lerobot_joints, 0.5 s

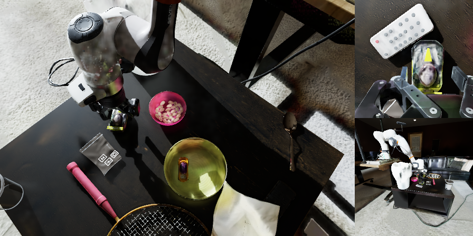R joints -21 92 16 -63 -37 155 -30, 645 -77 29, 5 -2 -100, -67 74 -5, 75. Camera 731 295 682, -30 -33 -89, -74 67 0
{"j1.pos": -21.2, "j2.pos": 92.0, "j3.pos": 15.8, "j4.pos": -63.1, "j5.pos": -37.3, "j6.pos": 154.6, "j7.pos": -30.3, "grip.pos": 85}

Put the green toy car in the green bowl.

{"j1.pos": -18.6, "j2.pos": 96.1, "j3.pos": 14.9, "j4.pos": -56.3, "j5.pos": -36.4, "j6.pos": 152.2, "j7.pos": -30.8, "grip.pos": 84}
